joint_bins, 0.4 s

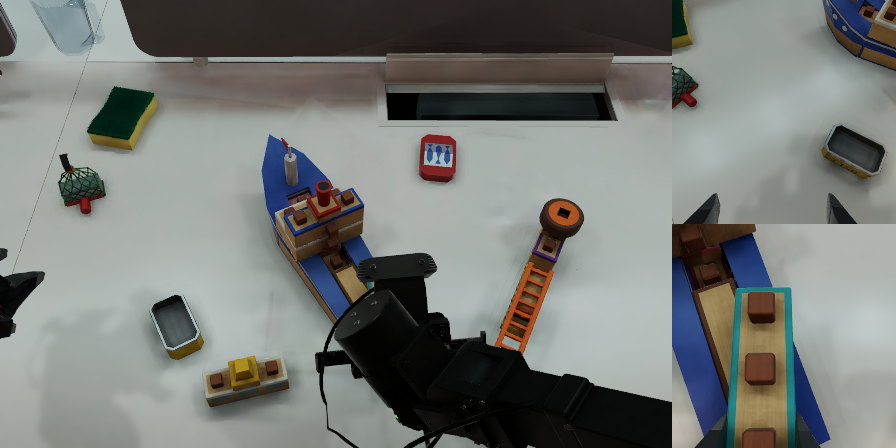R joints 51 91 51 -13 31 33, 301 -60 81, 68 9 -72, 13 -99 1, 31. L joints 25 63 50 -38 40 40, 305 321 187, 67 -38 -64, -49 -87 0, 51. Camera -3 -8 719, 57 2 -82, 3 -100 0

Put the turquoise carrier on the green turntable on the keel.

128 126 125 127 127 129 0 128 128 128 128 128 128 149
